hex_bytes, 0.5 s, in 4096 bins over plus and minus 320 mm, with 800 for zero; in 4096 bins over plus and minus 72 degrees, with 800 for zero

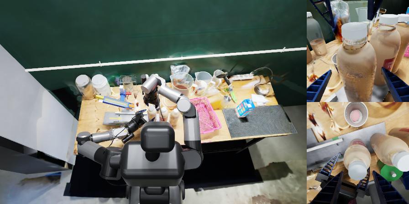R -30 1094 607, 1 100 0, 95 -1 -32, 55. L -50 1192 589, 72 22 66, 68 -3 -73, 96. Camera 1344, -1 86 51, 100 2 0

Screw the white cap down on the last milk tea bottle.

7FE8016F18A08948087278AC8037388008008000E9
